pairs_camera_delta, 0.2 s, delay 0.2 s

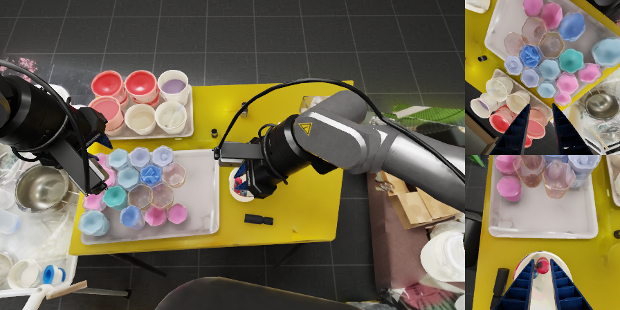R 15 59 699, -50 40 77, -7 -90 43, 22. L -255 -8 613, 20 26 94, -75 66 -2, 31. Camera 716, 0 -42 -91

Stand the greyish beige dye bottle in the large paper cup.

R: position x=+8 y=-13 z=-44 rotation rx=+0.6 ry=-1.1 rz=+1.3 grip=+1 | L: position x=+0 y=+0 z=+0 rotation rx=+0.0 ry=+0.0 rz=+0.1 grip=+1
